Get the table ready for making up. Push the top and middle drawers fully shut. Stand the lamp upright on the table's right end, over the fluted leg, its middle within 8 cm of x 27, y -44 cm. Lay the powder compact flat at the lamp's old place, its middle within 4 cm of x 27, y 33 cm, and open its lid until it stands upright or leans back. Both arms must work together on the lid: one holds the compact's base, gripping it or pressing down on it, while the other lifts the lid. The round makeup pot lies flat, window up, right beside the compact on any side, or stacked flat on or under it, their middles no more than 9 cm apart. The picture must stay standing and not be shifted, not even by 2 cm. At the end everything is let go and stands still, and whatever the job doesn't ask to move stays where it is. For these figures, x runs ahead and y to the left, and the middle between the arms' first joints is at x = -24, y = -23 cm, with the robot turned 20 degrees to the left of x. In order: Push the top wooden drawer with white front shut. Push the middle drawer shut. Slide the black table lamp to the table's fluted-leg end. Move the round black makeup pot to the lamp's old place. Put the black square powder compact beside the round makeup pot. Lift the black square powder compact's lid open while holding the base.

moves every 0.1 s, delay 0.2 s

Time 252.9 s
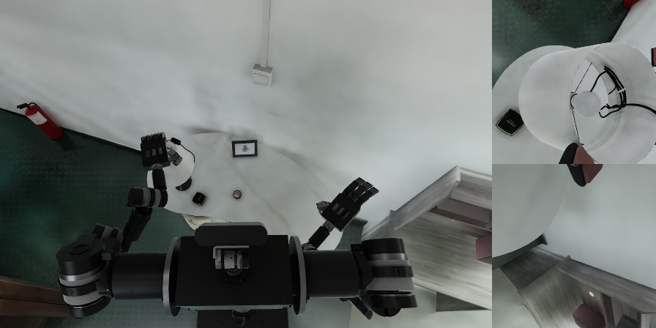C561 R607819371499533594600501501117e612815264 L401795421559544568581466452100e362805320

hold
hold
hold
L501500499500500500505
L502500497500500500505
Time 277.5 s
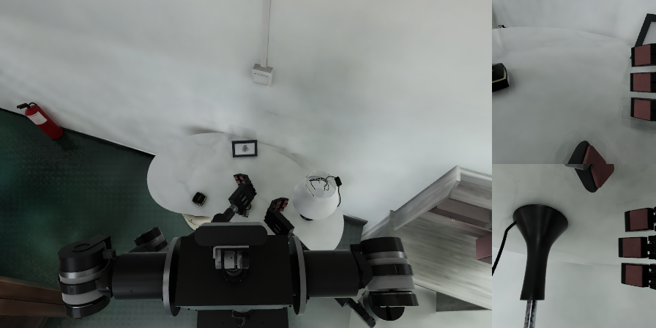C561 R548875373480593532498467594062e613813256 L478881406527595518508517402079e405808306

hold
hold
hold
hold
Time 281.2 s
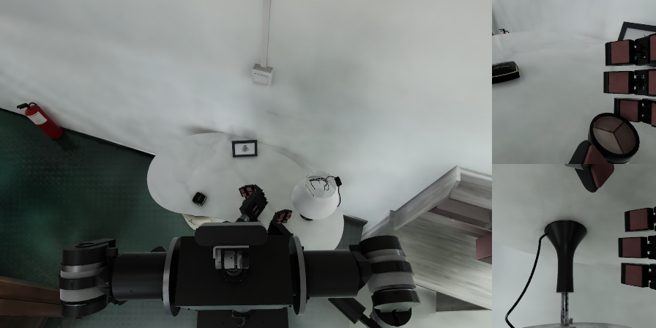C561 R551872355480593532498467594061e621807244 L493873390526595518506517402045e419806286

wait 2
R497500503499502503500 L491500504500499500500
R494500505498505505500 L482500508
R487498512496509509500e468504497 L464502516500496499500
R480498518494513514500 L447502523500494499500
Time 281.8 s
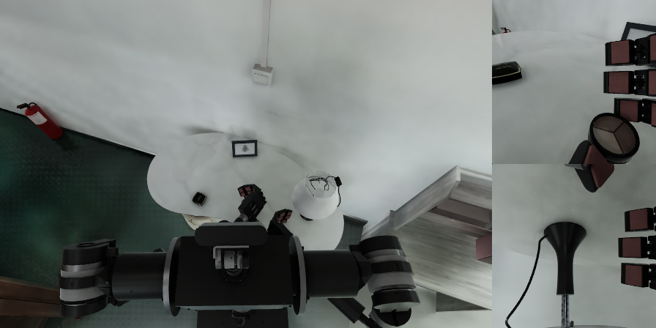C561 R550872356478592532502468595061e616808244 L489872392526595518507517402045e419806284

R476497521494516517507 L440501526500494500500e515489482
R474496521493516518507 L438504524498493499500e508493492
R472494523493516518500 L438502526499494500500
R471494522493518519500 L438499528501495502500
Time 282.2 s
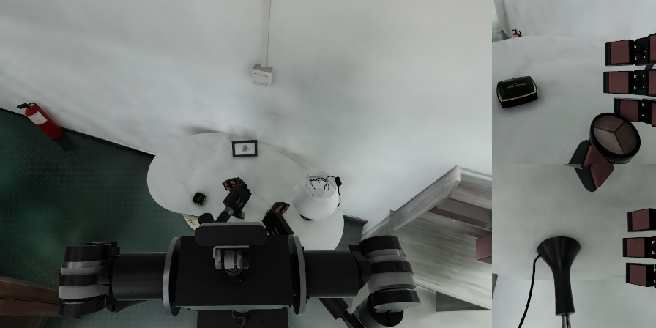C561 R542871363465589529526480594068e600809245 L468872401526594520515517403045e420805279

R470492524493517519506 L438500527500494501500
R469490526493517518506e442489518 L438500528500495500500e475511515
R468489526493518519500 L438500528500495500500e468513517
R467487527493516519500 L437499529501495502500
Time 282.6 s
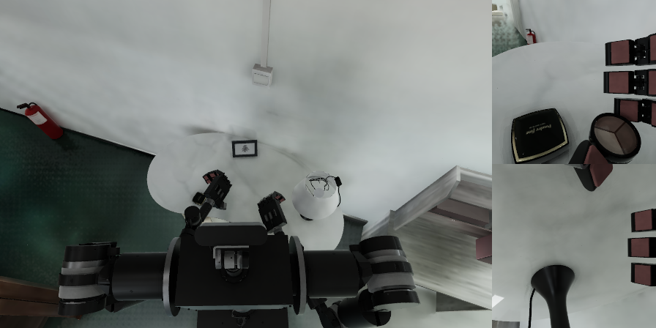C561 R528868375447579531556505583074e573806251 L438873414525594522524515404045e415807284

R469483528493516517507 L438499529501494501500
R470481527493516517507e475495536 L438499529500494500500
R471475524493514516506e482496534 L438499528500495500500
R474469524494513514500 L437499528500495501500e463504525
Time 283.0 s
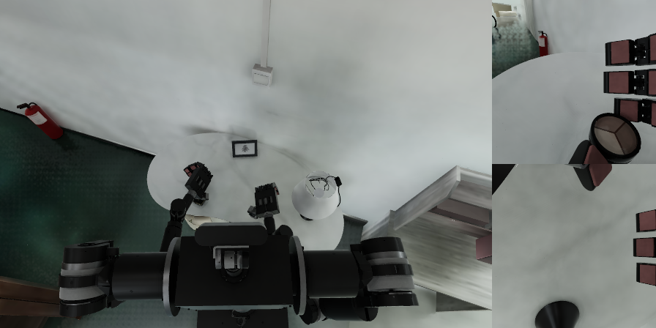C561 R514862386436567538570532564081e555802263 L410873426522594524532516407045e402810292

R476460515493513512507 L443501526500495501500e462503525
R478451510493511510506e502505542 L447502525501496501500
R480443505493509510510e505505549 L462510518500497500500
R484436500493509508508 L476516511500497500500
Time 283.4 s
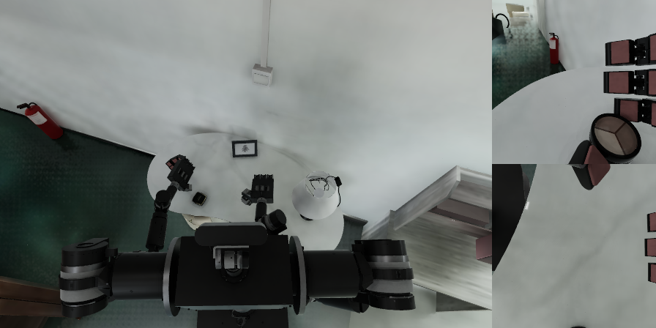C561 R504846392432559543573552543091e550800280 L385874436520594526538517409045e388811302

R484433499493509507510 L488516505
R484432499492508507508e504481584 L496516502
R486432502494508507512e505469588 L499510501
R488436502494508506510 L500505500e492500503
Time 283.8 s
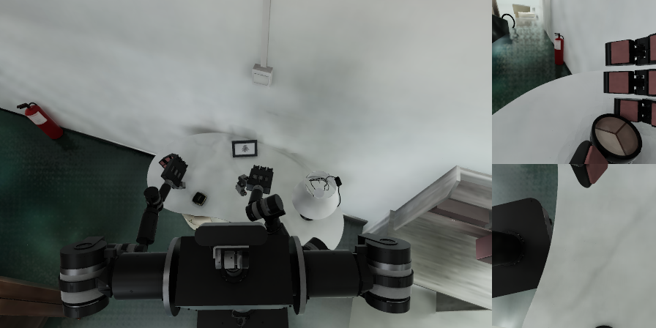C561 R498822390432558544572564526106e550798301 L379880439519595526540517410045e378811307

R491453503497505504500 L500502500e492500501
R495470503499502502500
R498487501
R499496502
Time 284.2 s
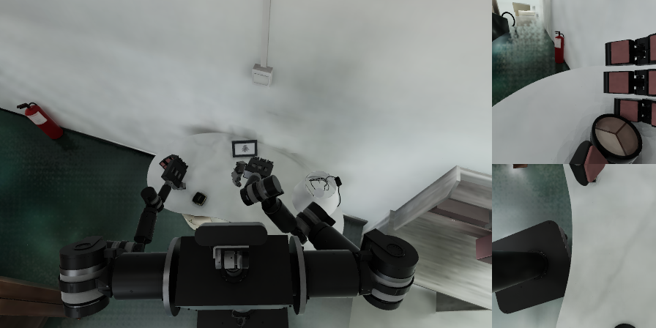C561 R493799389432557546568572512117e549784329 L379882439520595526541516410045e375810309

hold
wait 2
L500500499500500500507
L500499499500500500507
L501498498500500501518
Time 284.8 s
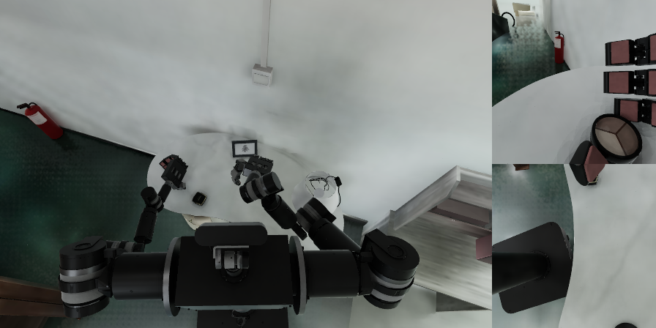C561 R493798389432557546568572512117e549782332 L379882439520594526541517410048e375810309

L501497497500500501518
L502488496500501500513
L502478496500501500508e509505486
L506474489501505502500
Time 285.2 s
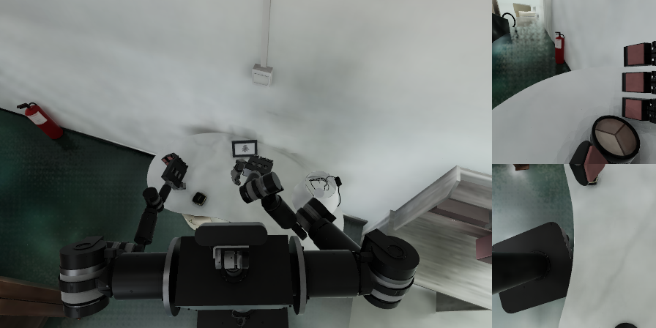C561 R493798389432557546568572512117e549782332 L379879438521594526541515410075e376811305

L513475481501509502500
L522486468501514501506
L530495459501520500505
L532500453501523500500
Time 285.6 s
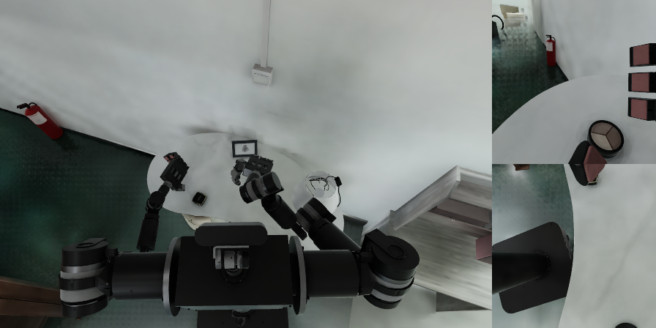C561 R493798389432557546568572512117e549782332 L384870432522594525530517406079e378813297

L533501452501523501505
L534502452500523500514
L535502453501524500509e466496483
L534502455501523501500e470495489
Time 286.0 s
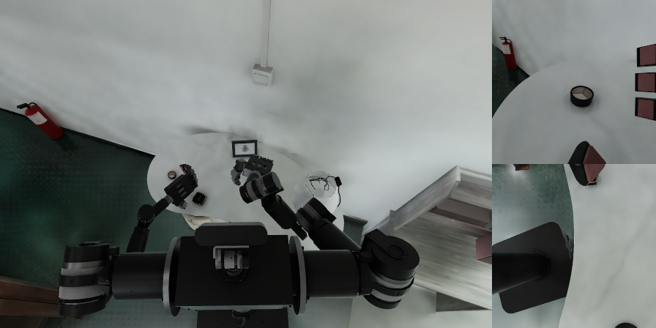C561 R493798389432557546568572512117e549782332 L402869410530594516491519402092e362815282

L532502456500521501500
L523501470500514500500
L513501483499508500500
L506500491499504500500
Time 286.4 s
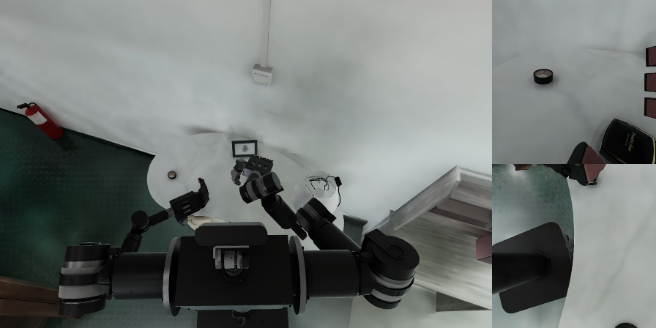C561 R493798389432557546568572512117e549782332 L415870395532594509464521409094e353814278

L501500498
hold
hold
L502502501
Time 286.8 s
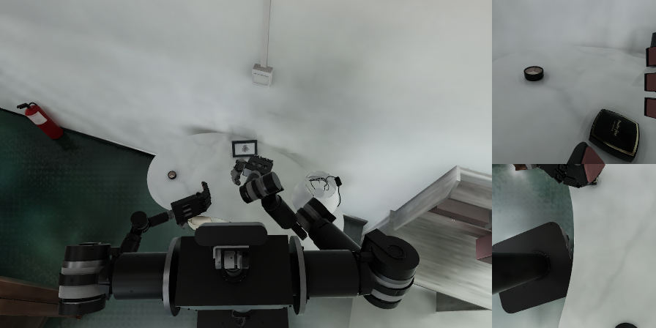C561 R493798389432557546568572512117e549782332 L417870391533594507459521411094e353814278

L504504504
L507507509
L510510513
L509512511
L507514508
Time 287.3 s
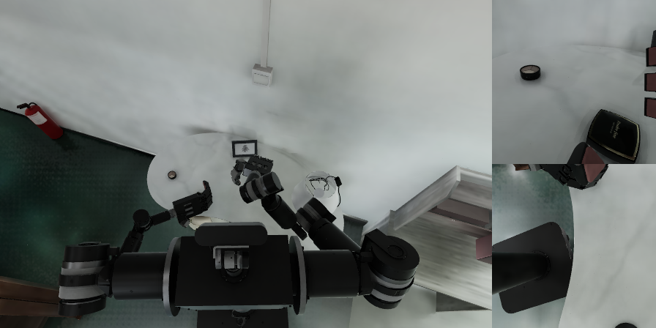C561 R493798389432557546568572512117e549782332 L419872395533594506459520411094e354814281

L504515504
L502514501
L501509500
L501505499
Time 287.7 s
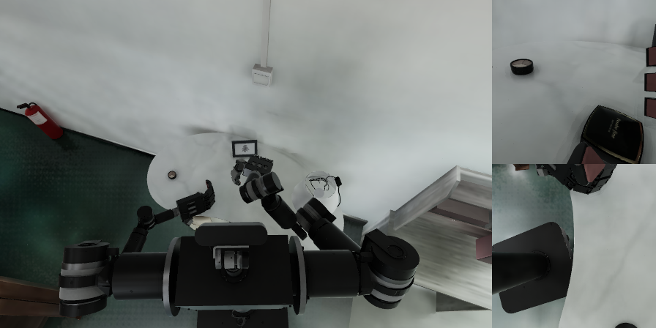C561 R493798389432557546568572512117e549782332 L422879398533594507459521411094e359815286

L501503499
hold
hold
hold
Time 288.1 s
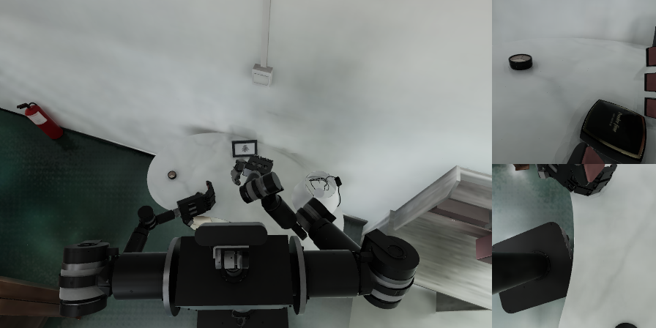C561 R493798389432557546568572512117e549782332 L422880398533594506459520411094e359815286

L500501500500499500495
L501501501500499500495
L502502502500500500493
L502503503500500500492
L502502502500500500492
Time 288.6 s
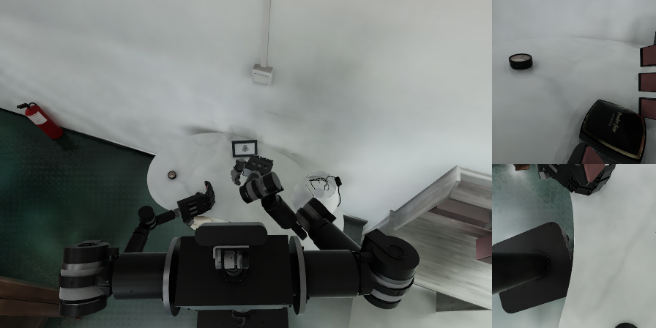C561 R493798389432557546568572512117e549782332 L422881398533594507459521411079e360815287

L502501502500500500491
L501501501500500500493
L500500500500500500491
hold
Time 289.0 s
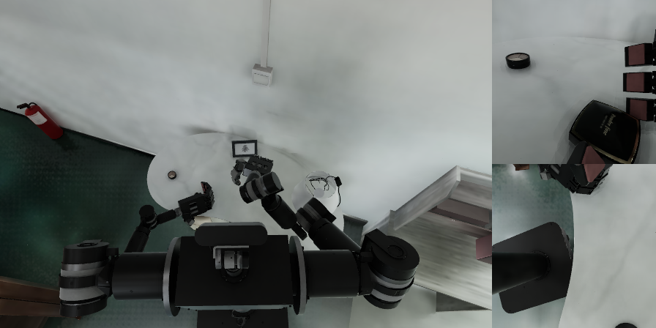C561 R493798389432557546568572512117e549782332 L423881399533594507459520411067e361815288

hold
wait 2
L500498500500500500495
L500495501500500500495
L500492501
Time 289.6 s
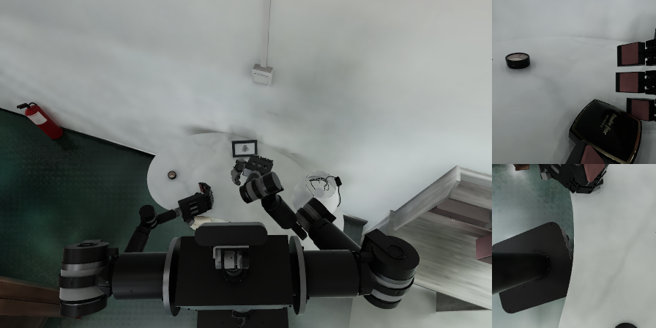C561 R493798389432557546568572512117e549782332 L423881399533594506459520411059e361815288

L500490500
L500494500
hold
hold
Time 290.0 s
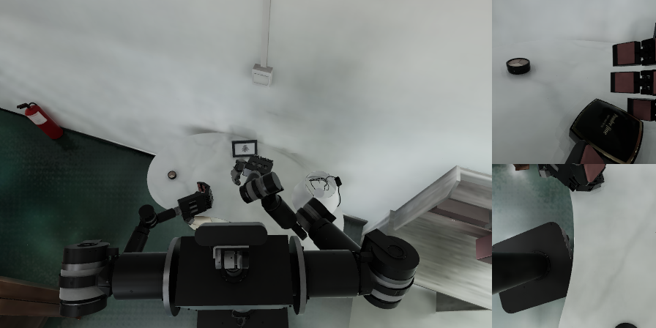C561 R493798389432557546568572512117e549782332 L423878399533594506459520411057e360815287

hold
L505500499500498500500
L510500498
L523500494500495500500
L532500492500491500500
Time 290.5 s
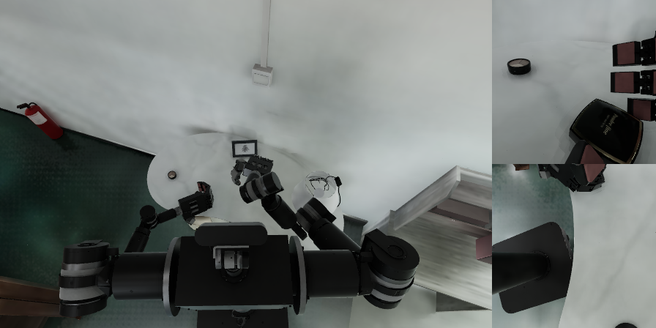C561 R493798389432557546568572512117e549782332 L424878399533594507461520410057e362815286

Re505498507 L537500490500492500500
Re506497508 L538500490500492500500
L539500490500492499500
L539500490500493499500e531500490
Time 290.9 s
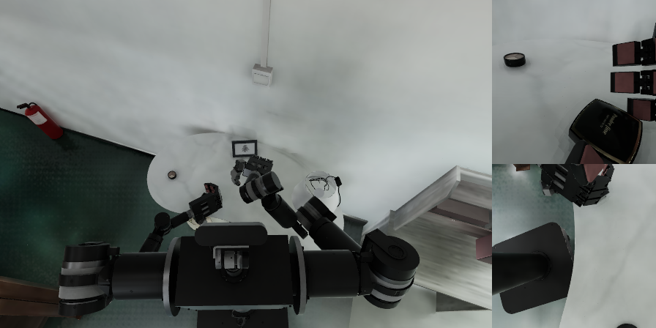C561 R493798389432557546568572512117e550782333 L439878396531594512474520406056e374817279

L538500490500493500500e531498492
L538499490500494500500
R497503497 L539499489500496500500
R494506495499499500500 L538500489500496500500
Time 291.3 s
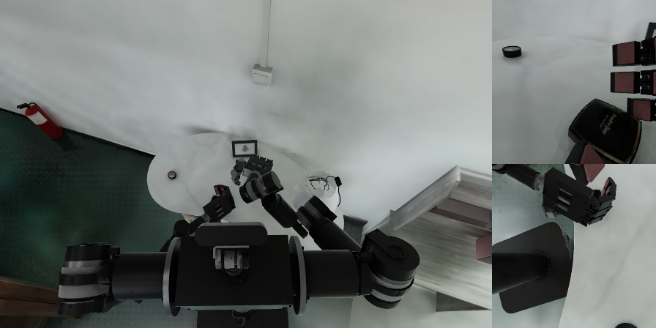C561 R493798389432557546568572512117e550781334 L456878392530594515484521403056e389816276

R487512489496497501500e498500499 L537500488500497499500
R480517484494497502500e499499501 L537500488
R479520483494497502500 L536499488
R479521482494496501500 L536499488
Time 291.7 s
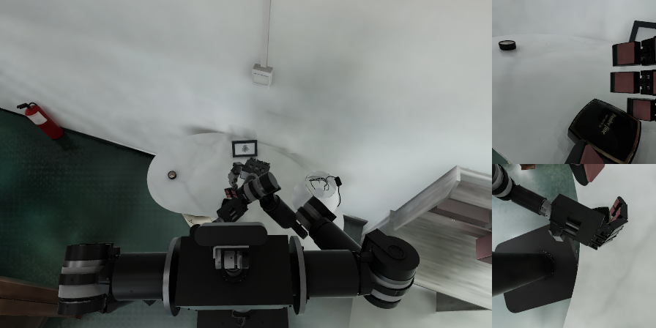C561 R487803385429558541567574510117e550781334 L472878388529594517488521403056e400814275

R481523482494496501500 L535500488499502500500
R483524484494496501500 L535499487499504500500
R486527484493496501500 L535499486500505500500e502500517
R491529485493497501500 L534499487501505500500e500501521
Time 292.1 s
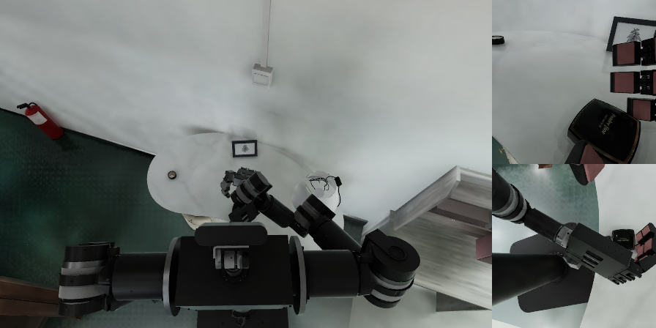C561 R478813376426560531564576507117e550782334 L487878382529594515486520403056e406813279

R493532485493498501500 L532498489502506501500
R495534485493497500500 L533498488501506501500
R496534486492497500500 L526502491500505500500
R496534487492498500500 L519504493500504500500e502497523
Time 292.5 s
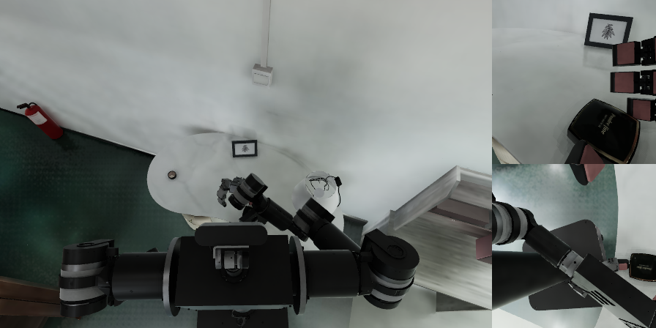C561 R475827370424561521563578502117e551785330 L502878376530594513478520405056e407812286

R497532488493498500500 L510506497
R498531489494498500500 L506508499
R500528492497499500500 L503505501
R502525494498500500500 L501503501e505499497
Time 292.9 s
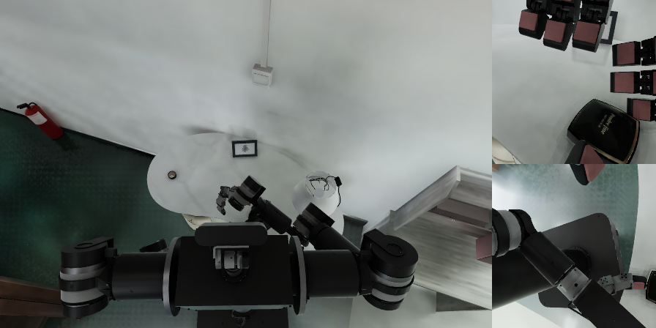C561 R473841365423563511563578496117e552789327 L507881375531594512475520405056e409811293

R503522496e507505500 L500502500e505499492
R503519498e508504502
R503513500
R502508499
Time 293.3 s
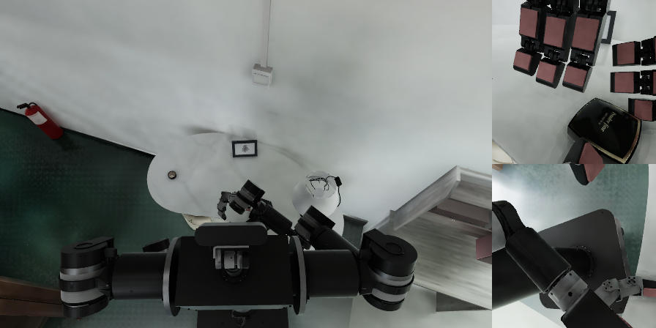C561 R474851363423563510563578495117e553791325 L507882375531594512475520405056e411810293

R501504499
hold
hold
hold
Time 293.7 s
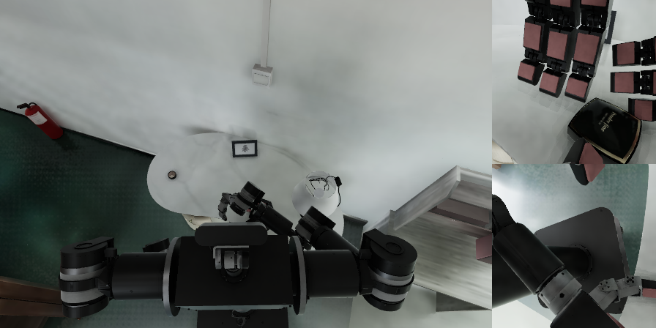C561 R474853363423563510563578495117e554792324 L507882375531594512475520405056e411810293

R498501498
R496503495
R497506496
R499508498
R501505498
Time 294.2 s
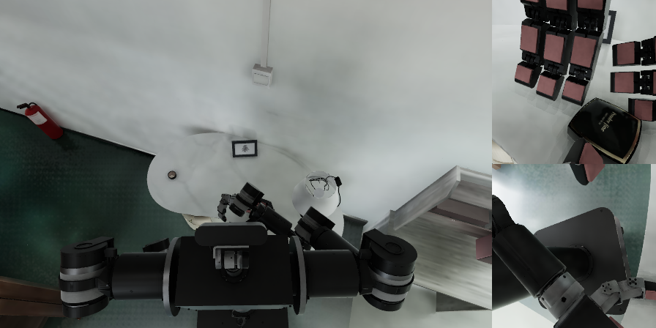C561 R473854362423563510563578495117e554792324 L507882375531594512475520405056e411810293

R503503498e506501505
R504501498e507501507
R505498499
R503495499
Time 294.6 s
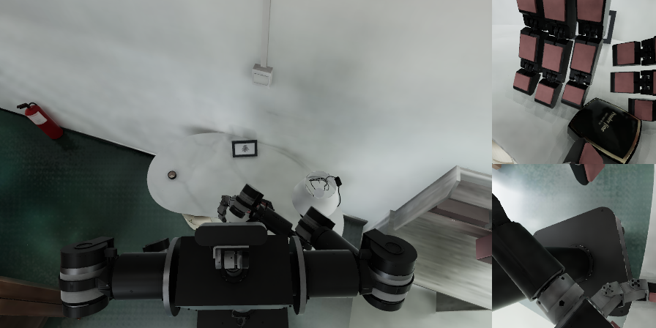C561 R474856361423563510563578495117e555793324 L507882375531594512475520405056e411810293

R502494500
R502492500
R502491499
R502492499
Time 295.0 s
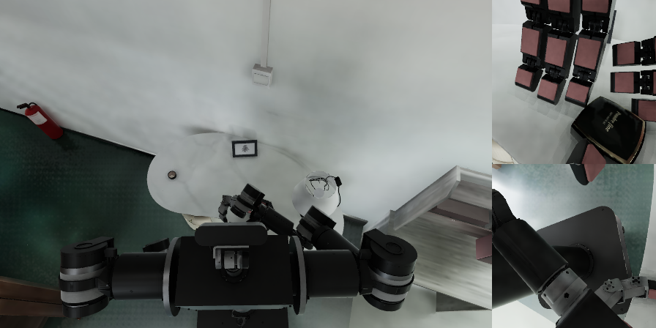C561 R475853360423563510563578495117e556793326 L508882375531594512475520405056e411810293

R503493499e504498507
R502496500e504498507
hold
hold
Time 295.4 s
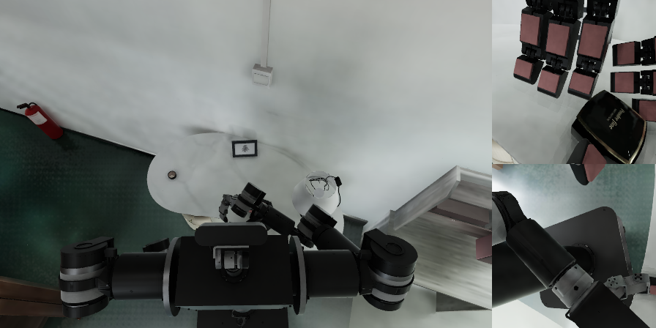C561 R476850360423563510563578495117e557792327 L507882375531594512475520405056e411810293

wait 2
R496500502
R491499504
R493503503
R496507502
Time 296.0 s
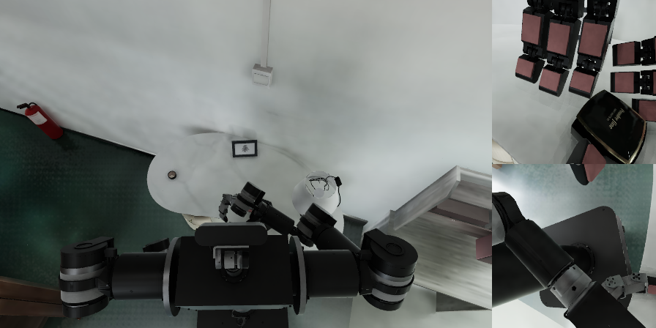C561 R475850361423563510563577495117e556792328 L507882375531594512475520405056e411810293

R499509500
R501509498
R504505498
R506502497
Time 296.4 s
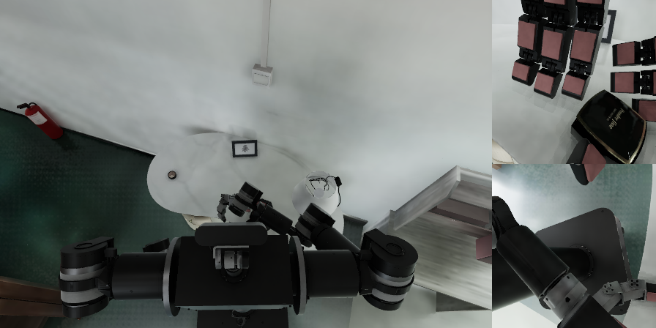C561 R473853361423563510563578495117e555791327 L507882375531594512475520405056e411810293

R506497497
R506493498
R505492498
R505492498
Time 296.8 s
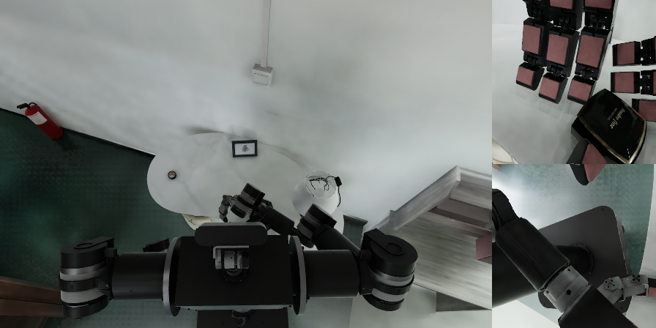C561 R475852360423563510563578495117e557793327 L507882375531594512475520405056e411810293

R505492498
R505492498
R507492497
R508492496
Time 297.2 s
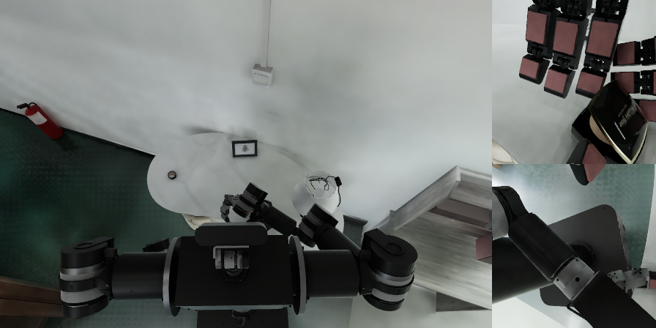C561 R478848359423563510563577495117e560793328 L507882375531594512475520405056e411810293

R512493491498492501500e517504508
R517494486496484502500e525506511
R524493485496480502500
R528491482495477503500
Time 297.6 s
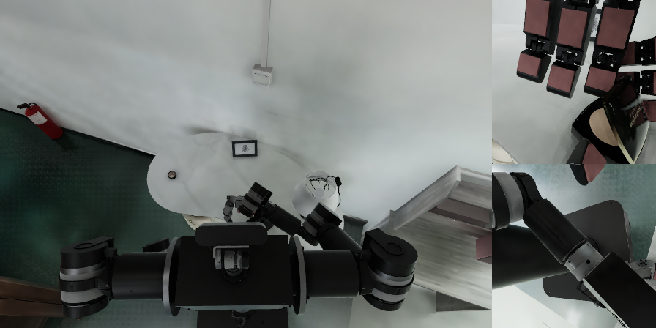C561 R483845355422562498562578501117e566795331 L507882375531594512475520405056e411810293

R530492485494477503500
R530492488495478502500
R527494491497484502500
R523496492497489502500
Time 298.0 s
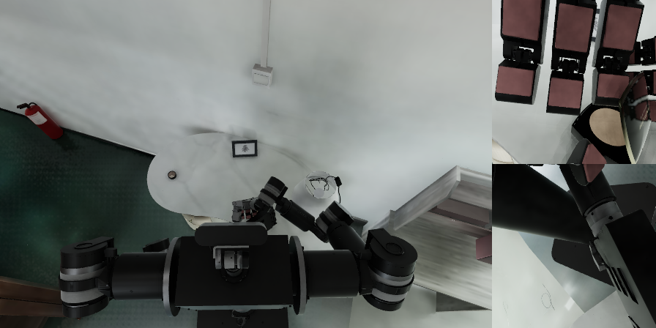C561 R496841347427558464556581517117e579798334 L507882375531594512475520405056e411810293

R521498493498492501500
R519499494499495500500
R516499494499496500500e510505494
R513499495499497500500e508505494
